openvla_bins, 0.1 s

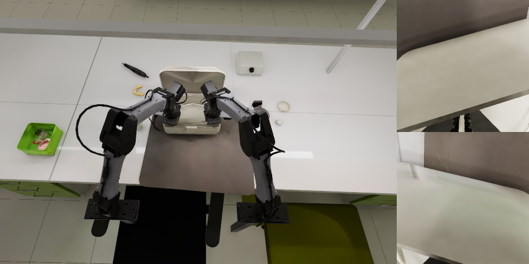R 57 -60 1096, -10 31 94, 15 94 -30, 6. L -115 -56 1086, 8 32 94, 25 -92 30, 6. Camera 971, 2 -47 -88

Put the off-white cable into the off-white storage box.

128 128 128 128 128 129 53 128 128 128 128 128 128 53
